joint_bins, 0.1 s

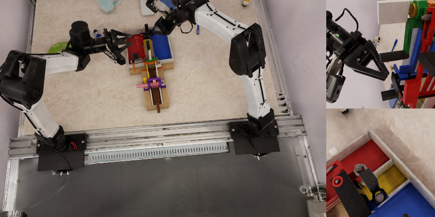R joints 32 132 115 -37 -26 -12, 452 -27 108, 21 65 -73, 83 -52 -23, 40. L joints -24 110 54 39 51 93, 377 92 143, 24 -95 -18, -22 13 -97, 38. Camera -143 -11 912, 28 -2 -96, -8 -100 0

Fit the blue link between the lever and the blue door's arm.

127 125 126 127 139 136 108 128 128 128 128 128 128 101
